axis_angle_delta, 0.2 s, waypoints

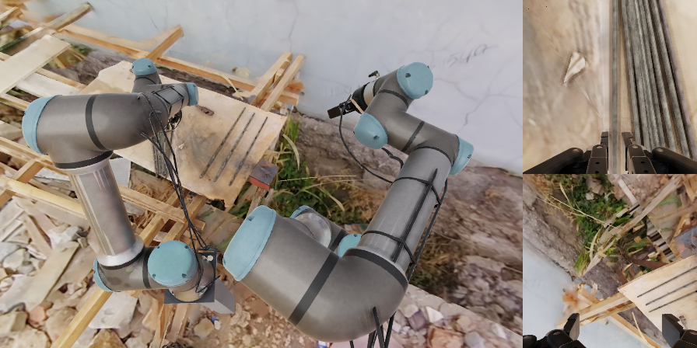R 441 -256 303, 52 24 -82, -42 91 0, 87. L 628 399 36, 0 1 -100, -3 100 1, 17. Camera -178 -2 965, 51 1 -86, -2 -100 -2

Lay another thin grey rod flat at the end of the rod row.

right position: 0.0 0.0 0.0; gripper: 8.8
left position: -2.9 -0.1 -0.6; rotation: -0.23 0.78 0.59 0.2; gripper: 1.7
